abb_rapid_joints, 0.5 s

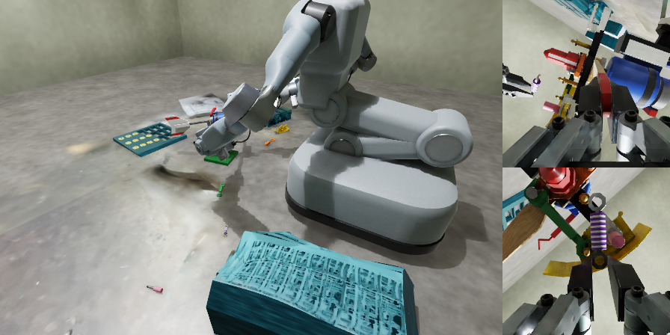R joints -83 39 -8 123 -114 -18 -12, 379 -74 342, 85 48 -21, -25 72 65, 14. L joints 53 -33 22 -83 114 7 -48, 382 111 247, 30 -93 -22, 78 37 -50, 5. Camera -277 1069 770, 41 -73 -54, -87 -49 1
T_ROB_R: MoveAbsJ [-83.3,38.6,-7.9,122.6,-113.6,-18.2,-11.7], vmax, fine, tool0;
T_ROB_R: g_MoveTo 13.6;
T_ROB_L: MoveAbsJ [52.8,-32.6,21.5,-83.1,114.3,6.7,-47.8], vmax, fine, tool0;
T_ROB_L: g_MoveTo 4.9;

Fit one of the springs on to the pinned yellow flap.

T_ROB_R: MoveAbsJ [-81.2,41.4,-8.6,120.3,-113.8,-17.0,-12.3], vmax, fine, tool0;
T_ROB_R: g_MoveTo 0.0;
T_ROB_L: g_MoveTo 0.0;
